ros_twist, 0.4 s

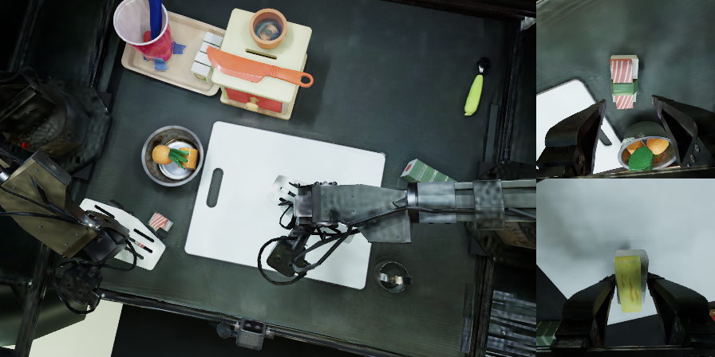R -68 -57 57, 0 0 -100, 33 94 0, 36. L -163 230 63, 0 0 -100, 32 95 0, 58. Camera -107 12 704, 12 2 -99, 19 -98 0

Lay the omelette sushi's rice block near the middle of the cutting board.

right_twist: {linear: {x: 0.001, y: 0.001, z: 0.001}, angular: {x: 0.00, y: 0.00, z: 0.00}}
right_gripper: {position: 0.000}
left_twist: {linear: {x: -0.007, y: 0.001, z: -0.003}, angular: {x: -0.01, y: 0.00, z: -0.06}}
left_gripper: {position: 0.060}
